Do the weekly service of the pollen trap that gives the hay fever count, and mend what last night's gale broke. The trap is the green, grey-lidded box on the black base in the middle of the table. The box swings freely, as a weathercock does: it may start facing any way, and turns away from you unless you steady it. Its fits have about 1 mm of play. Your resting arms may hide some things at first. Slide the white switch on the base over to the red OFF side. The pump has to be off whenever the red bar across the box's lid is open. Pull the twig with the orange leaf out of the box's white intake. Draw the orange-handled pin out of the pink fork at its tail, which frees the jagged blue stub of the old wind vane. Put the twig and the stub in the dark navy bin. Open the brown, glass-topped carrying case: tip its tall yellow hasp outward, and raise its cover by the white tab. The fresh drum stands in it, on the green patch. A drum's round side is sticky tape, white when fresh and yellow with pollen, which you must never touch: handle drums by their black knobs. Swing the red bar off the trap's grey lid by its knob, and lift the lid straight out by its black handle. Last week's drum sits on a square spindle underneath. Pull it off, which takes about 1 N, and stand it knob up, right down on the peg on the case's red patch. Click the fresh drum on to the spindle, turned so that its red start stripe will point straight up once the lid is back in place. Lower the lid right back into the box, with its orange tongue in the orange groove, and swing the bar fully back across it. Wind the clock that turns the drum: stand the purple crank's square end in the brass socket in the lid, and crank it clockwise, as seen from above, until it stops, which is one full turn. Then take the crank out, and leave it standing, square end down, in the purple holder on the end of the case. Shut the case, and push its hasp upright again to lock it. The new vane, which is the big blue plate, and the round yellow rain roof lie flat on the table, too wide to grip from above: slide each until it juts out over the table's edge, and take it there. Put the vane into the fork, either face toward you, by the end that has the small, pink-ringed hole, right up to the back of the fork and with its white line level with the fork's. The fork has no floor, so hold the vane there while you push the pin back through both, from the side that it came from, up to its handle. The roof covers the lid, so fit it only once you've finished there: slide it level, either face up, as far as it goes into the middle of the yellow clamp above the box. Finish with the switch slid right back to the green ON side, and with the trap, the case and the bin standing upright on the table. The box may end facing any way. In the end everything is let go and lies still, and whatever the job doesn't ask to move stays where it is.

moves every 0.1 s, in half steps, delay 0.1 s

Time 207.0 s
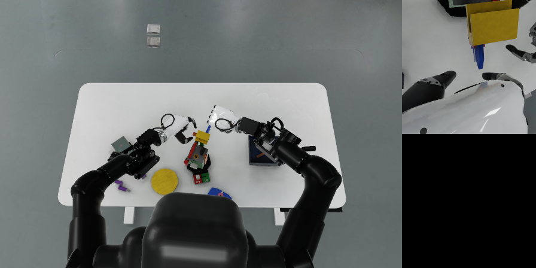C568 R507768367482597513414478546035e577697297 L486776363573568490529482594039e412715291

R483512511
R481512512502498500500
R485510509502498500500
R489510507
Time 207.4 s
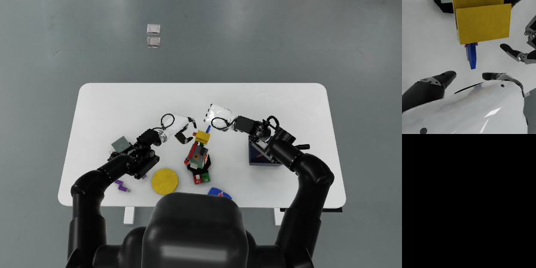C568 R504770369483597514413478544035e573699298 L486776363573568490529482594039e412715291

R488510505502498498500
R488510505
R489508507
R492506505
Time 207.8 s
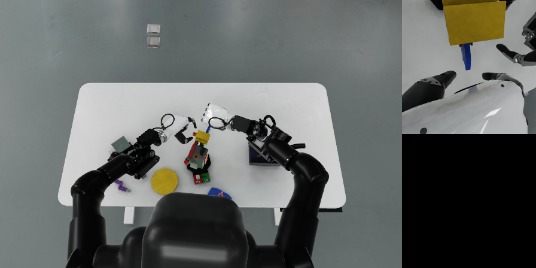C568 R502771371484597516413478543035e571700299 L486776363573568490529482594039e412715291

R496504500
hold
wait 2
R496506494500498500500 L502504500
R493510491 L502508502
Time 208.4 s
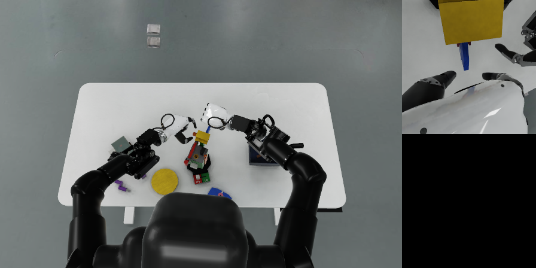C568 R502772371484597515412478543035e570701300 L486776363573568490529482594039e412715291

R493512489 L502510504
R493510491 L500508504
R495510490 L502508502
R495510490 L500508502
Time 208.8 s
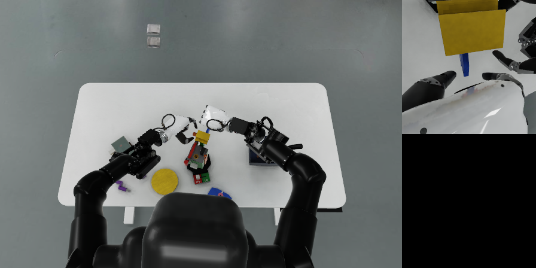C568 R500774370483597515412478543035e570701299 L487778363573567490529483594039e414716291

R495508492502500498500 L500508502
R498506494 L500508502
R498504494 L500504500
R500506498 L500504500502500500494
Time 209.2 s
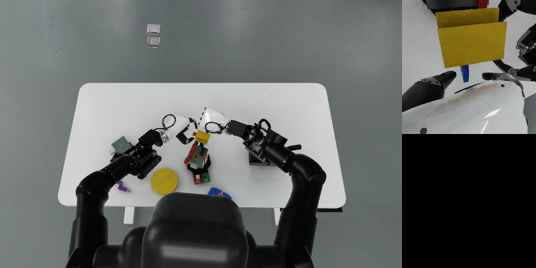C568 R499775368484597516412479542035e570702299 L487779363573567490529483594039e415716291

R502508500 L500506500502500500494
R500508500 L502508500
R498506500 L502508502
R498506500 L502506502
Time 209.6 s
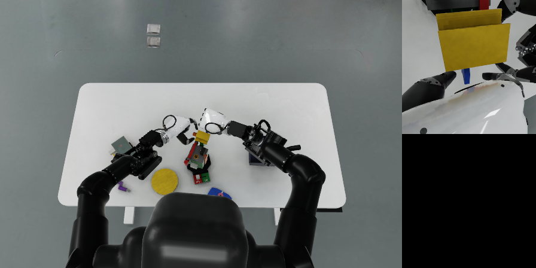C568 R499776368484597516412479542035e569702299 L488780363574567490529482594035e416717291

R500508500 L502506500
R500508500500500500494 L502506500
R500508500500500500494 L502506500
R500506500 L502506500
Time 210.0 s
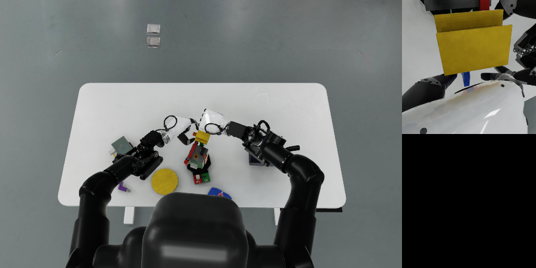C568 R499777368484597516412478542030e569703299 L488781363574567490529482594035e417718291

R500508500 L502506500
R498508502 L502506500
R498506500 L502504500
R500504498500500500474
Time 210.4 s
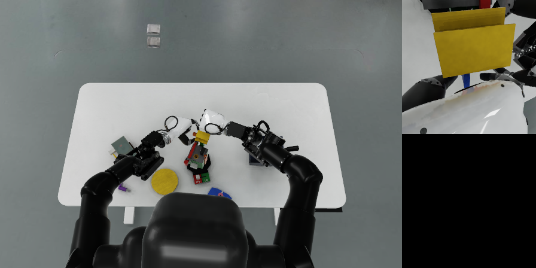C568 R499778369484597516412478543029e568704299 L489781363574567490529482594035e418718291

R500502498500500500474
L496502502
L496502502
hold
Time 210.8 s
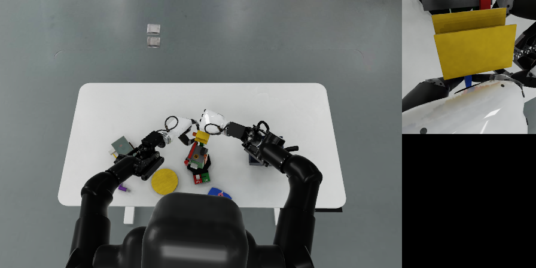C568 R499779368484597516412478543007e568704299 L489782363574567490529482594035e418718291

L500502500500500500469
L500502500500500500469
L500500500500500500492
L500500500500500500492
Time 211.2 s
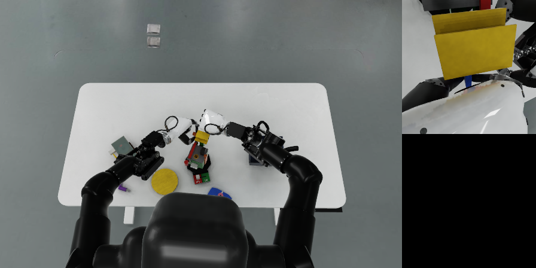C568 R499779368484597516412478543006e568704299 L489782364574567490529482594013e418718291

L500500500500500500492
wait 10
L490500503
L480500506
L473502510
L467502515
L467502513
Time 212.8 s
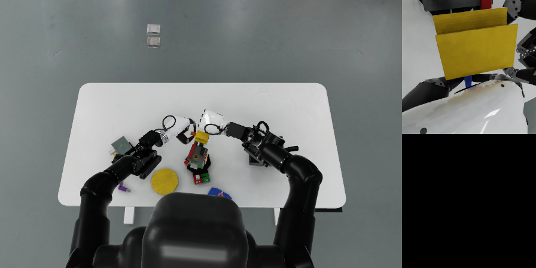C568 R499779368484597516412478543006e568704299 L487782364574567490530481594013e417718290

L465502515
R505500512 L469502513
R508500523 L473500512
R508496529 L479498510
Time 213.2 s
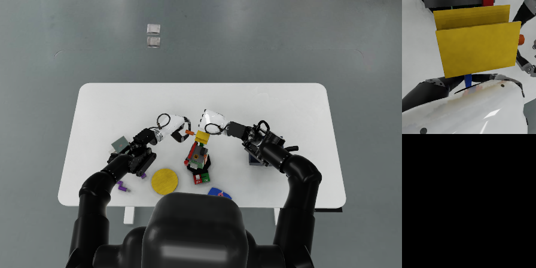C568 R500779369485598516412479542006e567704300 L481782366573567490530482594013e416718290

R506494530 L487498507
R506494530 L494498504
R507492532
R507492532
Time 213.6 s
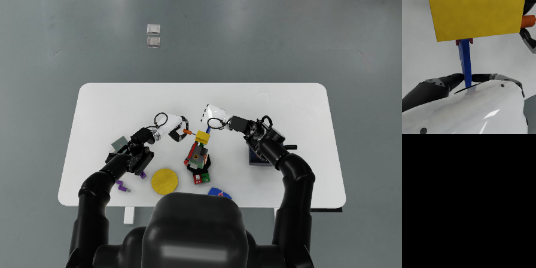C568 R502779375485598516412479542006e564706300 L479782367573567490529482594013e416718290

R504494522
R511494507498502498499
R520492498496504496499
R526486502496506496499
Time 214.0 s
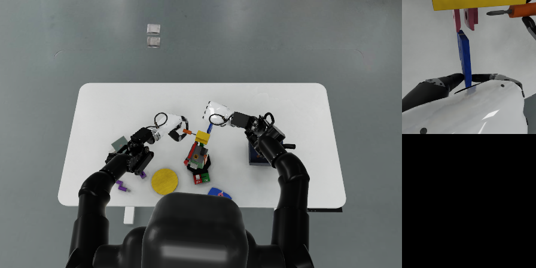C568 R504779377486598514412481543006e561706301 L479782367573567490529482594013e416718290

R530488504498506496499
R530488502498506496499
R518490503
R516490503498504498499
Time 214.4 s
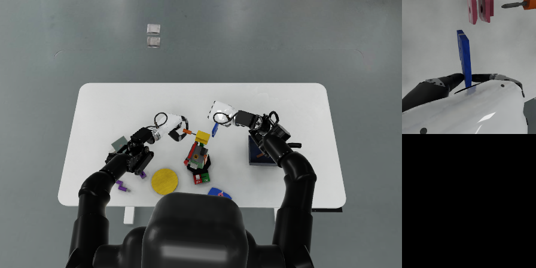C568 R510778376490599511413486547006e565704300 L479782367574567490529482594013e416718290

R522492500496504496499
R528490500498506496499
R528488500498506496499
R528488498496506496499
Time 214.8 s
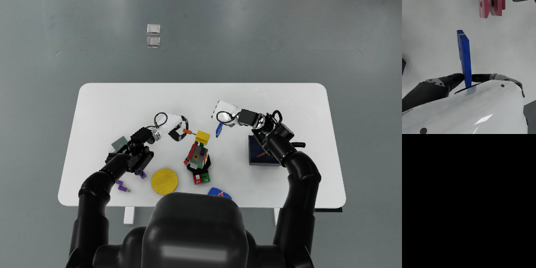C568 R515777376493599509414490550006e568702300 L479782367574567490529482594013e416718290

R528488500496506496499
R528490498498504494499
R522490500
R520490500498504498499
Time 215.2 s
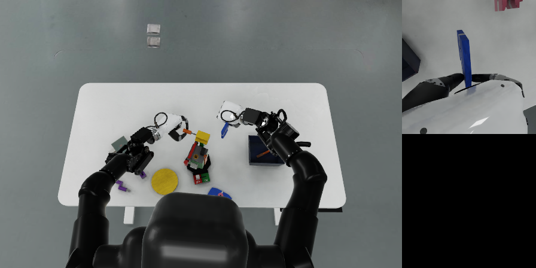C568 R520776374497600505415495553006e570699299 L479782367574567490529482594013e416718290

R526492498496506496499
R528490498498506496499
R528490498498504496499
R528490500498506496499e506480500
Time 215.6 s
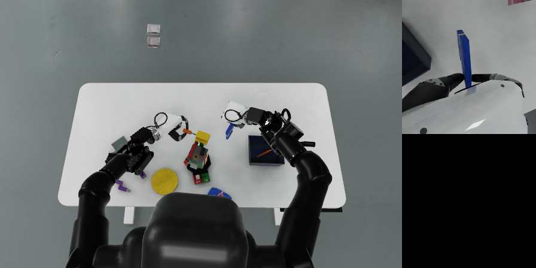C568 R525776373500600502417499556006e573697299 L479782367574567490529482594013e416718290

R528490498496506496499e506480500
R528488500498504494499
R526490500498504496499
R526492498498504496499
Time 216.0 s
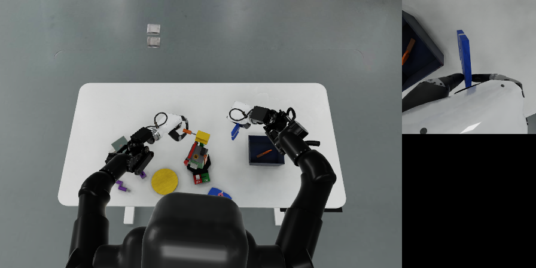C568 R531775372504600499419504558006e574694298 L479782367574567490529482594013e416718290

R528492496498506496499
R528492496496506496499
R528494498498504496499
R528494498498504496499
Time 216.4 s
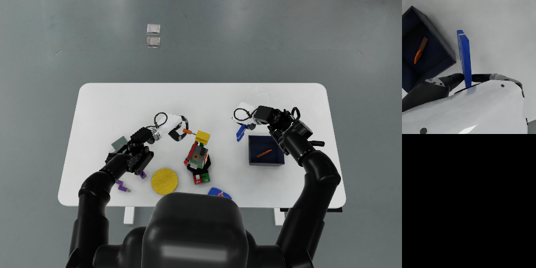C568 R537775370507600495421508561006e576692297 L479782367574567490529482594013e416718290

R528494496498506496499
R528492496498506496499
R528492498498504496499
R526494496496504496499
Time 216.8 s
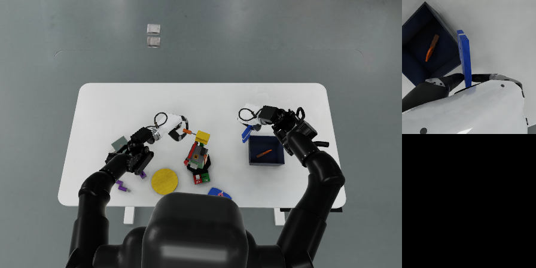C568 R543775368510599492423513563006e578691296 L479782367574567490529482594013e416718290

R528498496498506496499
R528498496498506496499
R528500494498504496499e504486498
R526500494498504496499
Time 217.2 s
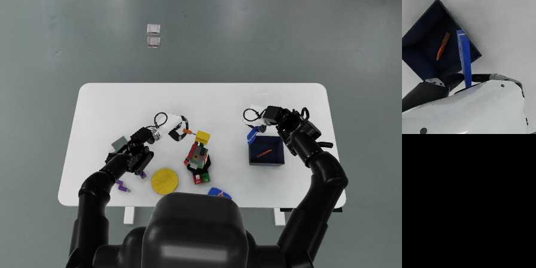C568 R548775366512598488426517565006e580690295 L479782367574567490529482594013e416718290

R526498496498504496499
R526498494498504496499
R526498494498506496499
R523502492
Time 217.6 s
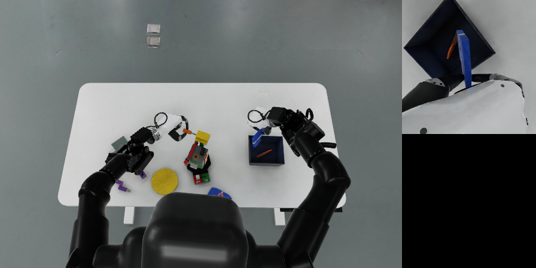C568 R554776364515598484428522566006e581688295 L479782367574567490529482594013e416718290

R521508490500502498499
R521512488498502496499
R519512488
R521512488500504498499
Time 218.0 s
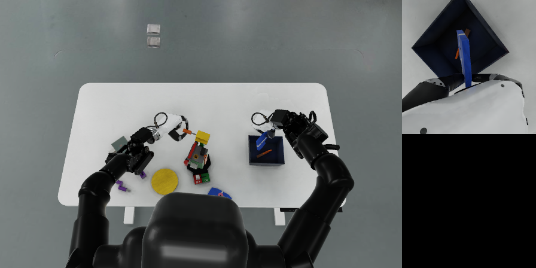C568 R558778361517597483430524567006e583688293 L479782367574567490529482594013e416718290

R523512486
R521512486498504498499
R519512488
R512514495
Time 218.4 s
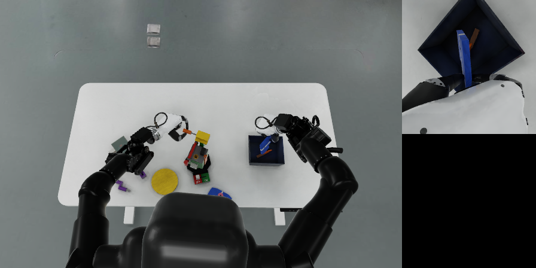C568 R562781358518596481432526568006e585689292 L479782367574567490529482594013e416718290

R506518500
R502518502
R502516502e491504507
R502514504e491502507
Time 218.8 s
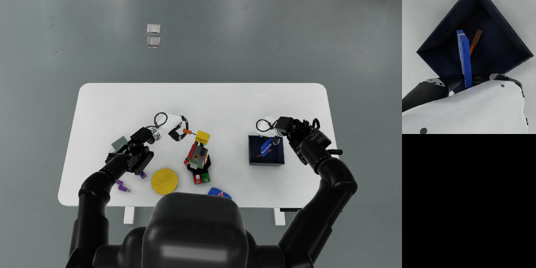C568 R563785357518596480432527568006e585690292 L479782367574567490529482594013e416718290

R500510506
R499508506
R500510502
R498508504
